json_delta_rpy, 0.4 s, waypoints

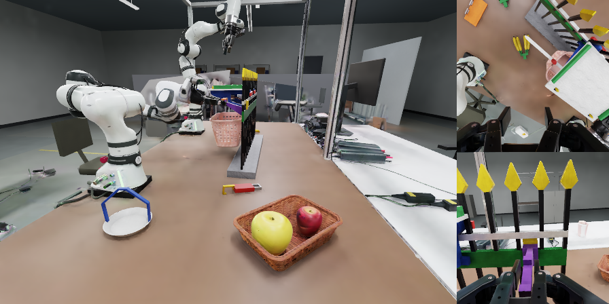R 380 -238 348, 98 -6 -21, -6 -100 -1, 23. L 309 311 646, -15 -23 -96, 62 -78 9, 54. Camera 556 -1301 454, -14 94 -32, 99 14 0

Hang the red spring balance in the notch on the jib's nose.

{"right": {"position": {"x": 0.7, "y": -0.1, "z": 2.1}, "rotation": {"roll": 0.0, "pitch": 0.1, "yaw": 0.1}, "grip": 0.43}, "left": {"position": {"x": 0.0, "y": 0.2, "z": 0.1}, "rotation": {"roll": 0.1, "pitch": -0.1, "yaw": 0.0}}}
